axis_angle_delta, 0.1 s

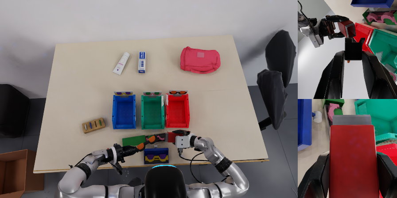R 253 -82 90, 31 73 -62, 91 -4 40, 46. L 185 103 147, 27 -88 -38, 55 47 -69, 21. Camera 33 38 1035, 41 0 -91, 0 -100 0

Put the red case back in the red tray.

right position: 0.4 2.4 2.5; rotation: 0.02 -0.77 0.64 16.0; gripper: 0.0
left position: -0.5 0.7 -0.1; rotation: -0.53 0.69 0.49 2.2; gripper: 0.0
